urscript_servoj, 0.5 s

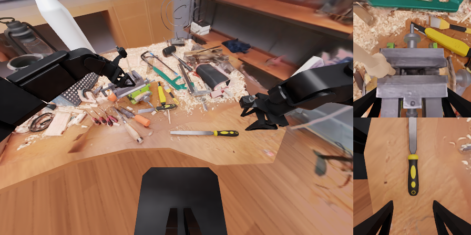R joints -82 68 100 -122 -70 31 59, 395 -223 132, 1 27 -96, 100 -3 1, 54. L joints 55 -51 -58 80 70 -25 -55, 636 261 109, 35 -44 -83, -74 -67 3, 74. Torso joints 100. Base. Camera 216 26 465, 51 0 -86, 0 -100 0
servoj([-1.4337, 1.1782, 1.7451, -2.1314, -1.2152, 0.5456, 1.0297]) # right
rq_move(118) # right
servoj([0.9531, -0.8852, -1.0204, 1.3937, 1.2211, -0.4319, -0.9673]) # left
rq_move(67) # left
set_torso([0.100])
set_base([0.000, 0.000, 0.0000])

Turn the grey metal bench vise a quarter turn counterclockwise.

rq_move(116) # right
servoj([0.8808, -0.8838, -0.9765, 1.6675, 1.1493, 0.1691, -1.0159]) # left
rq_move(170) # left
set_base([0.000, 0.000, -0.0002])
